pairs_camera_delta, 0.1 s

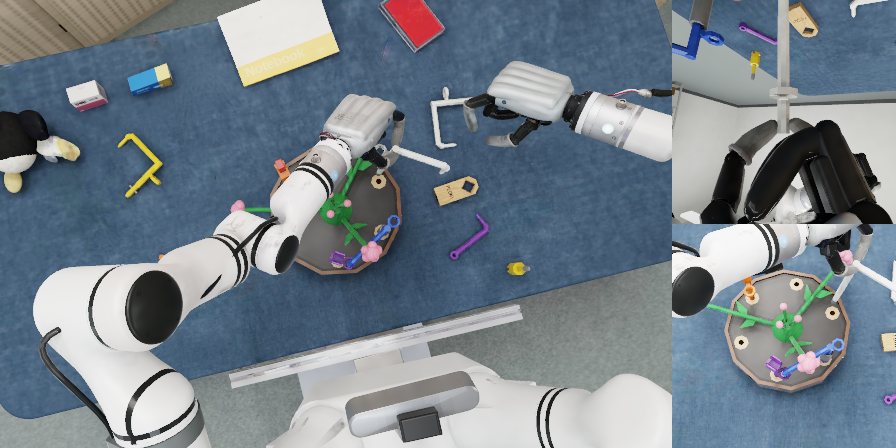R 231 -142 784, -50 60 62, -77 -64 1, 22, tips -20 102 114, -37 122 138, -30 83 79, -44 83 63, -60 81 54. L 96 -117 795, 78 34 53, 29 -94 19, 10, tips 15 101 115, 42 112 136, 32 81 77, 43 81 61, 56 86 48. Camera 1008, 0 -10 -99

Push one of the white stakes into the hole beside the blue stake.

R: position x=+0 y=+0 z=+0 rotation rx=-0.1 ry=+0.0 rz=-0.1 grip=+7 thumb thumb_x=+0 thumb_y=+0 thumb_z=-1 index index_x=+0 index_y=-1 index_z=+0 | L: position x=+4 y=+0 z=+12 rotation rx=-2.0 ry=-1.1 rz=+0.1 grip=-10 thumb thumb_x=+0 thumb_y=+0 thumb_z=+0
